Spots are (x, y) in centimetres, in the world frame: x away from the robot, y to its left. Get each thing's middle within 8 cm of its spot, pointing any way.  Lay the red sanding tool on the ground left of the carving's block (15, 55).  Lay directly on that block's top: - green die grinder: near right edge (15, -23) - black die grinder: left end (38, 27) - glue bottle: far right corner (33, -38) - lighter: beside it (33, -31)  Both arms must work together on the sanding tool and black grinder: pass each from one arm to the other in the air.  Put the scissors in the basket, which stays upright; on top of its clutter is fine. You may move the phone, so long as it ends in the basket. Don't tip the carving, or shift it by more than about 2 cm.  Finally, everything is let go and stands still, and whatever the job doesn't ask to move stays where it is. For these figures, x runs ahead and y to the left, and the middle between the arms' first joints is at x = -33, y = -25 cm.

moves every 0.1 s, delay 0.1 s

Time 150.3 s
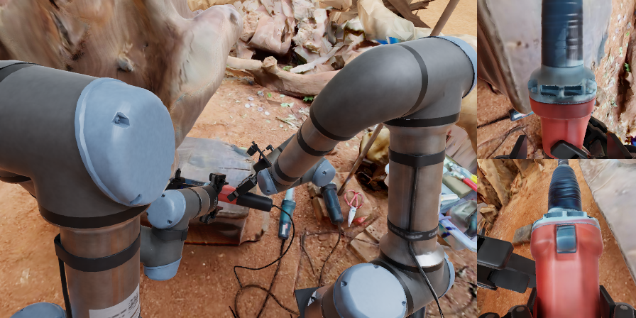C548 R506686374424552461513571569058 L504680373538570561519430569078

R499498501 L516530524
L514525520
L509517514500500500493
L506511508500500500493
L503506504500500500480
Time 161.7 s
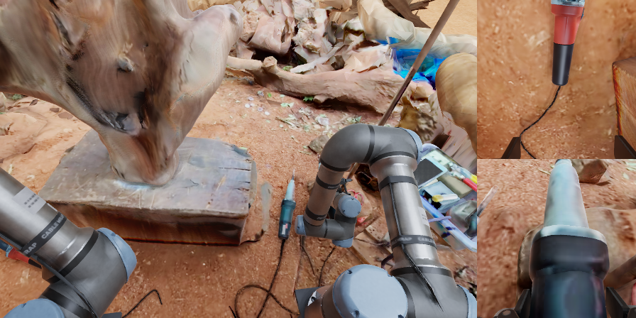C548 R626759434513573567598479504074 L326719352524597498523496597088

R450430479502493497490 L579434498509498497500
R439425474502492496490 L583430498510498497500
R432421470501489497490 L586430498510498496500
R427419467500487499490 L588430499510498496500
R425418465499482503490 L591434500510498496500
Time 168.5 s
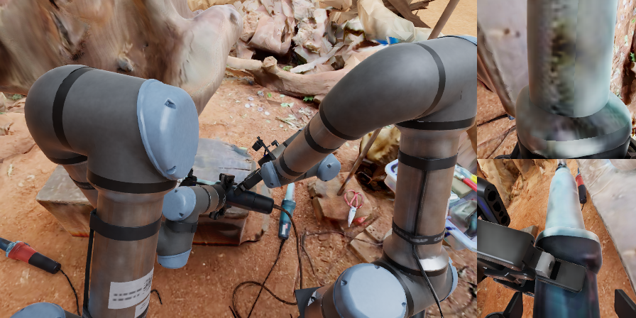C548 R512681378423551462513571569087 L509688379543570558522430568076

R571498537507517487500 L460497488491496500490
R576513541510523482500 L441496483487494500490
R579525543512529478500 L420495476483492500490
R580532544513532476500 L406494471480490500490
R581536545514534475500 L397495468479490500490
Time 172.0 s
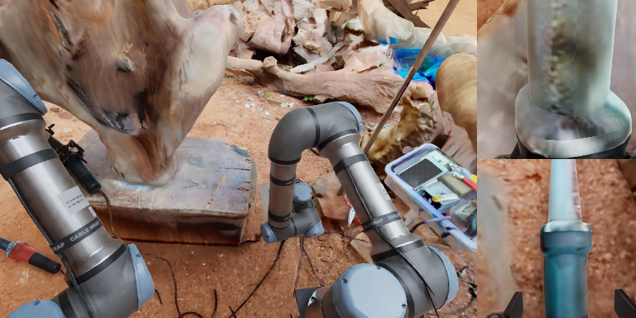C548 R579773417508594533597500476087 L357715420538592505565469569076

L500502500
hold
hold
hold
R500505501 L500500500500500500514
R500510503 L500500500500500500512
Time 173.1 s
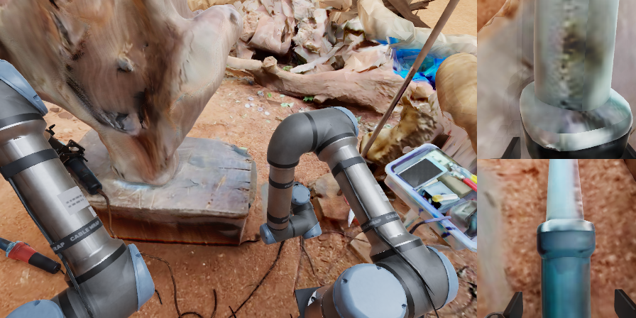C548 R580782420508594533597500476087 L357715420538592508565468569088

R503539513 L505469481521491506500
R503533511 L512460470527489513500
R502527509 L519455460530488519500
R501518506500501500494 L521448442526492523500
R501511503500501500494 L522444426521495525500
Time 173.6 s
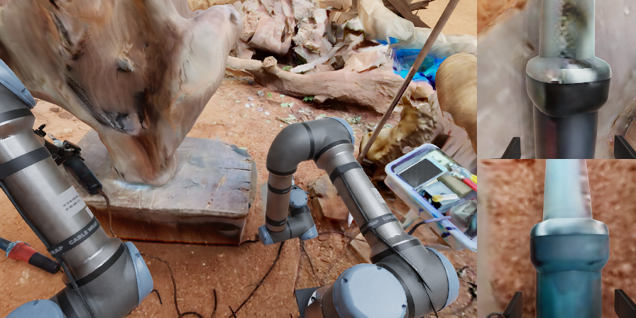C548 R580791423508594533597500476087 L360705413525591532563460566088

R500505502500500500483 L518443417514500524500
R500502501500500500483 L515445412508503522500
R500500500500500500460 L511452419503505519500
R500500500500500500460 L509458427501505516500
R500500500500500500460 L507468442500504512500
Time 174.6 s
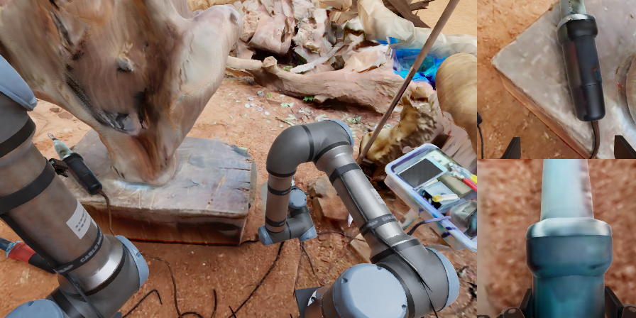C548 R581792423509594533597500475068 L365682379498591542576474559088

L501500496
L501501497
L500501498
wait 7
R498492500
R497484500
R495468499
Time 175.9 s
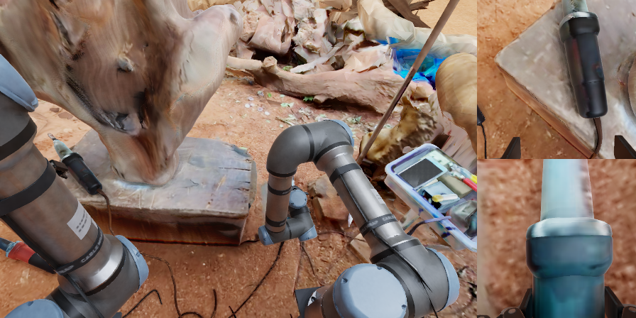C548 R581792422508594532597500475068 L365682378498591541576474560088

R493451502501499500490
R494434502501496501490
R496422502502494501490
R500408501502490502490
R503398500502488502490
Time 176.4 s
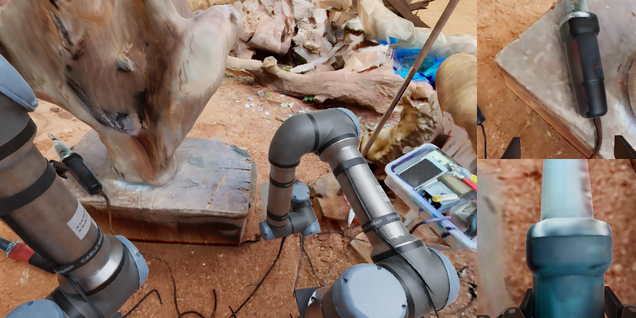C548 R579776422507594533598500478068 L365682378498591541576474560088

R506391500502486503490
R507386499502484503490
R508384499502484503490
R508384498502483503490
R506384497502481503490
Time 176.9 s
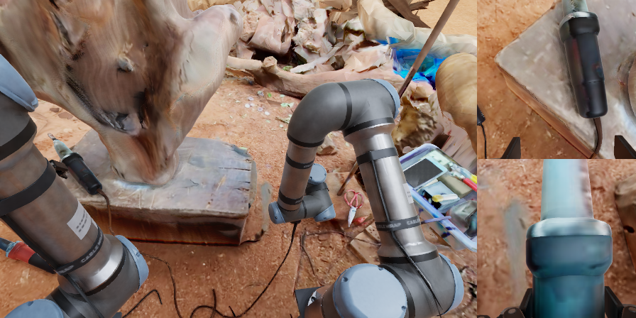C548 R581743422499594534600503494068 L365682378498591541576475560088

R504384496502479503490
R496394492501472503490
R489404489501466503490
R482422485500461503490
R477436483500457503490
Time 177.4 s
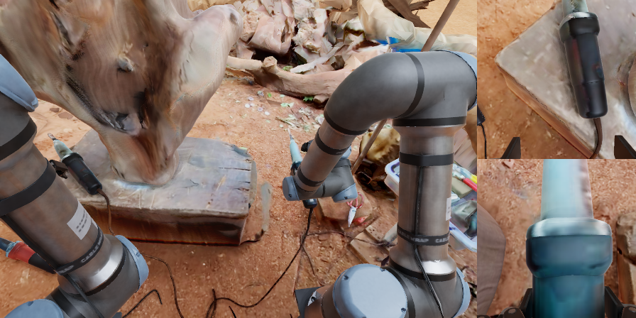C548 R580711419486594532597506525068 L365682378498591541576475559088

R473450482500456503490
R470460482500455503490
R468467482500454502490
R466472483501454502490
R464476482501454502490
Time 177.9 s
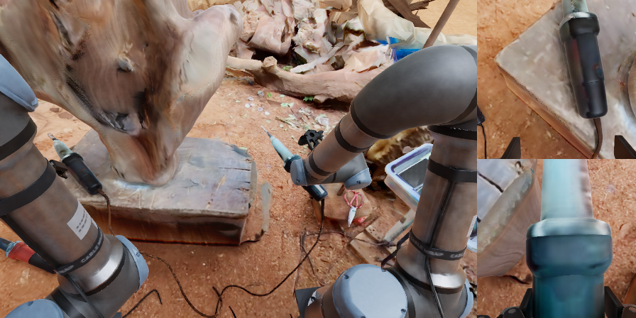C548 R572700414472594521578509562068 L365682378498591541576474559088

R462479482501454502490
R457482482501454502490
R454484482501454501490
R445487482501454501490
R437489481502454500490
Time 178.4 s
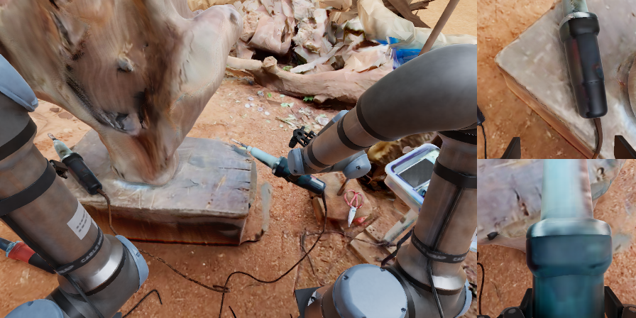C548 R560696407465593505540510591068 L365682378498591541576474559088

R422496483503458500490
R409502484504462499490
R399510487505469498490
R393516489505475498490
R392520491506480497490
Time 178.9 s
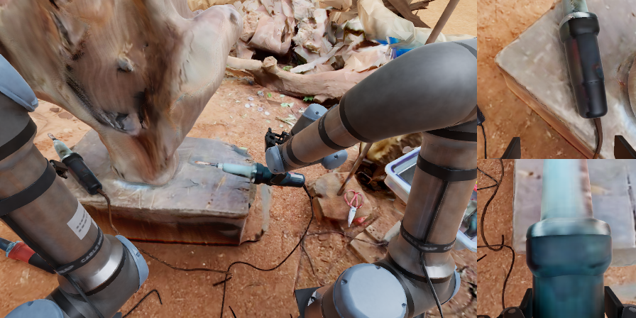C548 R536697402466594494502507600068 L365682378498591541576474559088

R391522492506484498490
R400524493506486498490
R408525494506488498490
R431531496504491499490
R451535498503494499490
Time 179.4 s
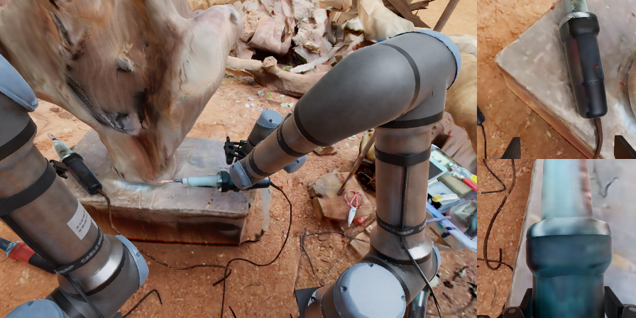C548 R506704400470595494486502599068 L365682378498591541576474559088

R470534499502497500490
R482530500
R490524501
R494519501
R496512501
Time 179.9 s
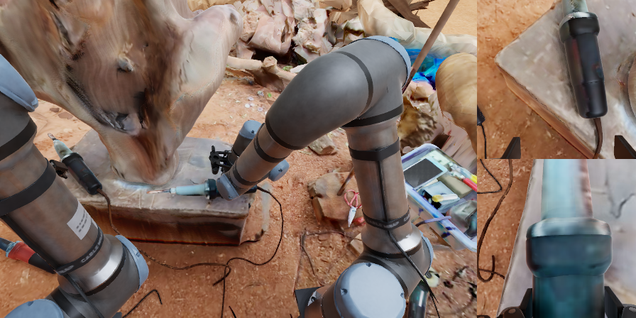C548 R500714399471596494484501599068 L365682378498591541576474559088

R497506501
R497502501
R497500502
R497498502501500501516
R498498502501500501516
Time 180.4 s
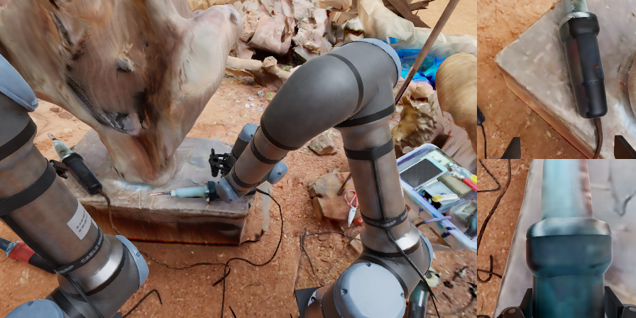C548 R499716399471596495484501599068 L365682378498591541576474559088

R498498502501500501516
R498498501501500501516
R498498501500500500514
hold
hold
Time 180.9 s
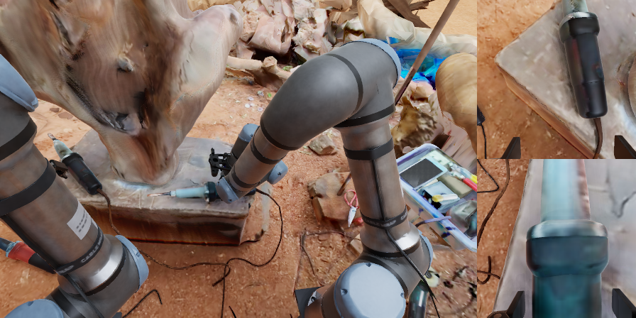C548 R499716400470595495484500599084 L365682378498591541576474559088

hold
hold
hold
hold
hold
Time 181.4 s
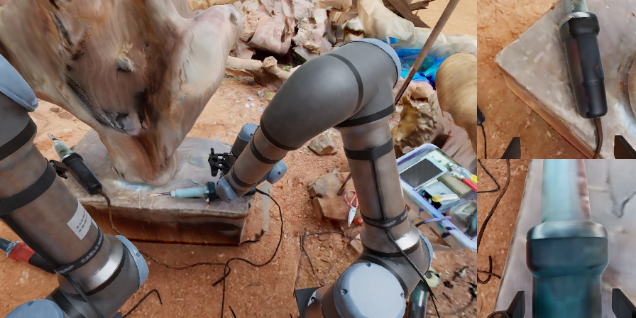C548 R499716400471595495484500599084 L365682378498591541576474559088

R502492500
R505485500
R512469501
R518455501
R532445500500500500460
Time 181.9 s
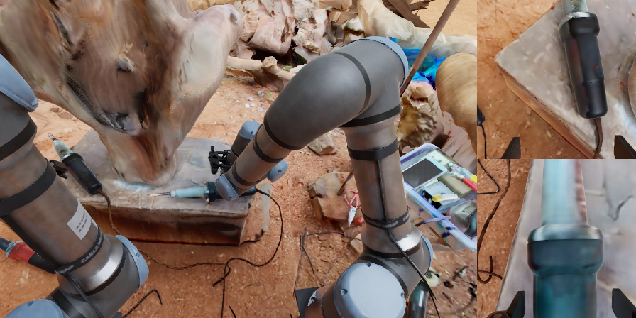C548 R501709400471595495484500599084 L365682378498591541576474559088

R543440498500499500460
R562441494500499500460
R577443491
R589446488500500500466
R596447487500500500480
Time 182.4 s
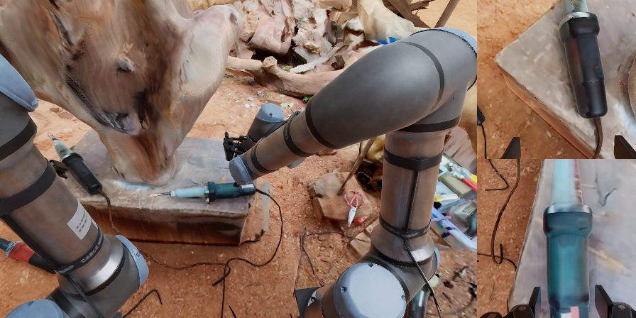C548 R519691399471595495483500599044 L365682378498591541576474559088

R599448486500500500492
R601449485500500500492
R601449484
R602449484
R602449484
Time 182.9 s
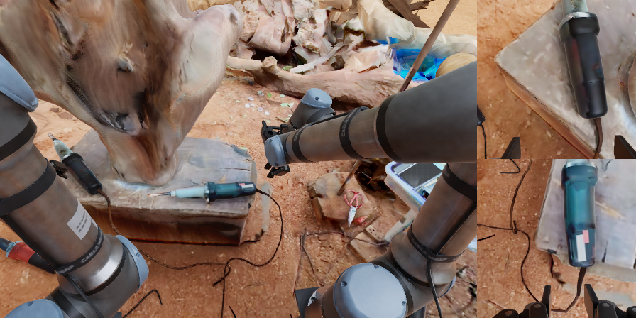C548 R546677396471596496483499599036 L365682378498591541576474559088

R602449484
R601448485
R601449485
R602451485
R603453484
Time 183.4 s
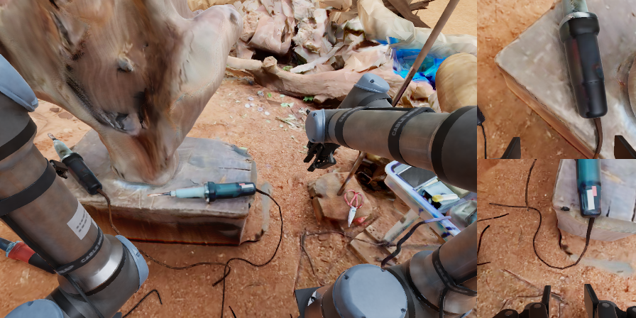C548 R576661392471596495483500599036 L365682378498591541576474559088

R605458483
R607462482
R609469480
R610475479
R611484477
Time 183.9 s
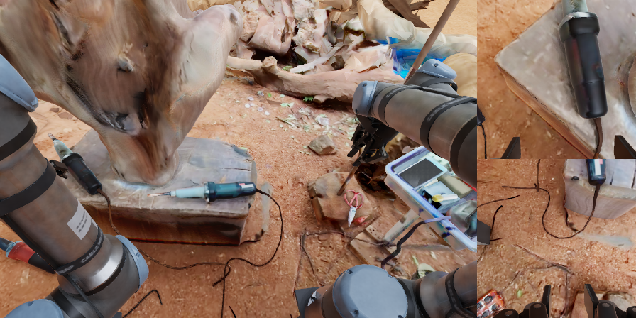C548 R608649388471596496483499599036 L365682378498591541576474559088

R612490476
R612498475
R612505474499499500500
R612511473
R612515472
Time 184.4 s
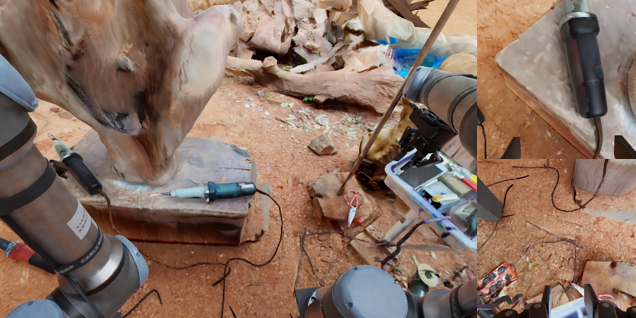C548 R645648381471596495483500598036 L365682378498591541576474559088

R607517472
R603518473
R590517476
R580516479
R563514483
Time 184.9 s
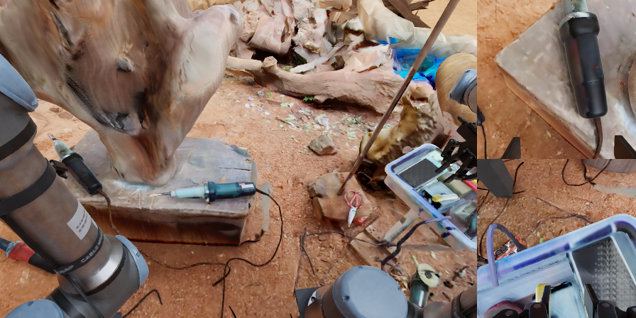C548 R671652374471596495482500598036 L365682378498591541576474559088

R550511486
R533508491
R520506494
R511504496
R506504498
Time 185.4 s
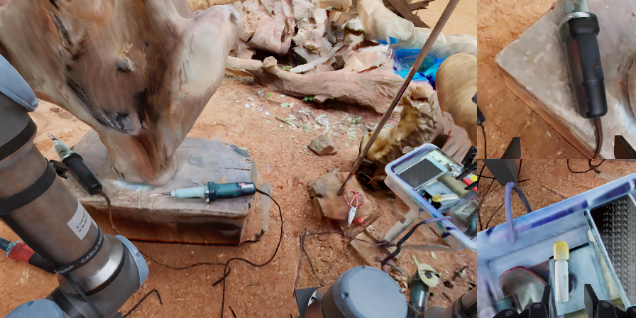C548 R683654371471596495482500598036 L365682378498591541576474559088

R503503498
R502503499
R501503499
R501502499
R501502499
R501502499
R501502499
R501503499
R500503499
R500502499
hold
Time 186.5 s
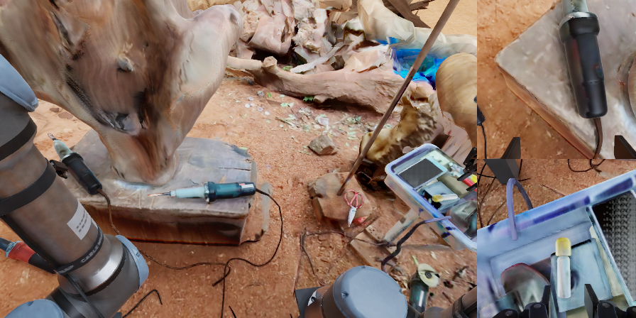C548 R684654371471596495482500598036 L365682378498591541576474559088

hold
R498507499
R495512498
R491523497
R488532497
R486537497
R486540498
R487535498
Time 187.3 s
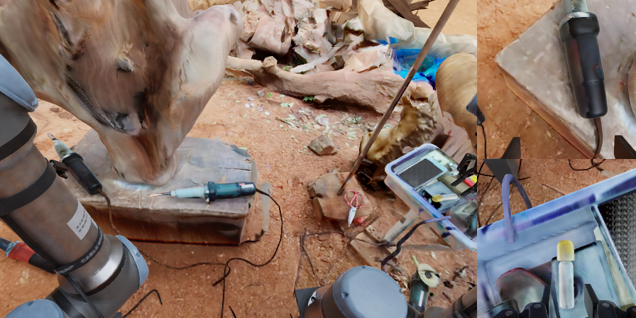C548 R681662370471596495482500598036 L365682378498591541576474559088

R489530499
R492520499500500500493
R495513500500500500493
R497507500500500500483
R498503500500500500483
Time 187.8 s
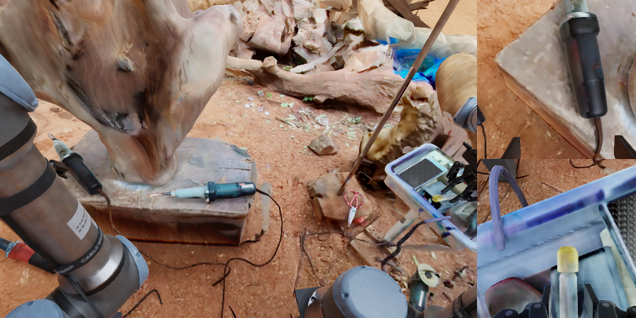C548 R679669370471596495482500598030 L365682378498591541576474559088

R499502500500500500470
R499501500500500500471
R499500500500500500480
R499500501500500500481
R499500500500500500482
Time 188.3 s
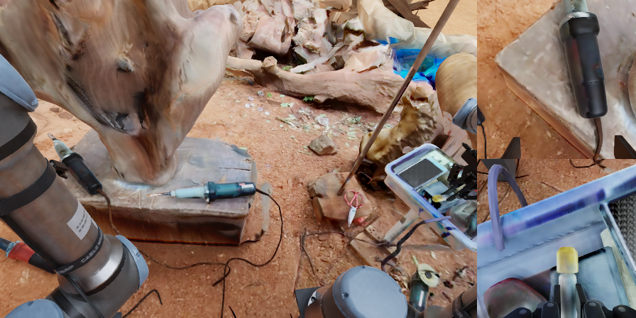C548 R679669370471596495482500598017 L365682378498591541576474559088

R499500500500500500483
R499500500500500500483
hold
R499492500
R499485500
R498467501
R498450502
R484444508500503500490
R469442514500505500490
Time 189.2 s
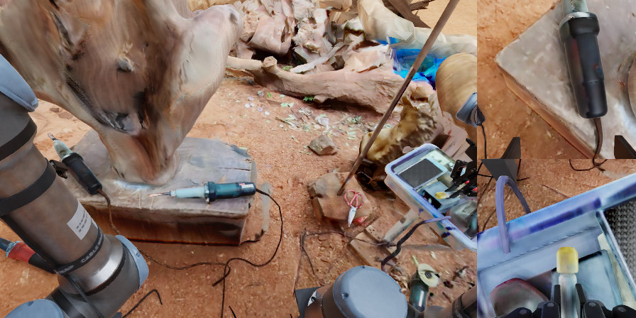C548 R678661370471596494482500598017 L365682378498591541576474559088

R445455524500508500490
R426467532500510500490
R411480538500511500490
R403488541500512500490
R398493543501513500490
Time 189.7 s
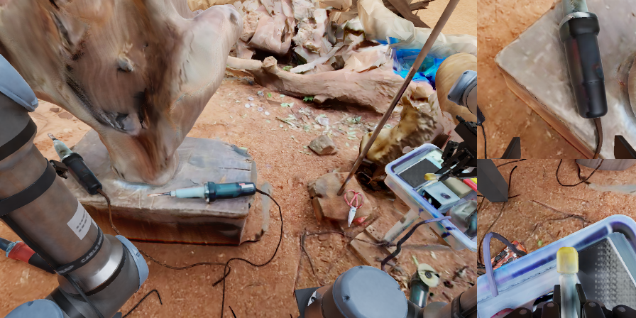C548 R656650379471596497493501600017 L365682378498591541576474559088

R396496543501513500490
R396501544501513501490
R396505544500513501490
R396511545500513501490
R397515545500512501490
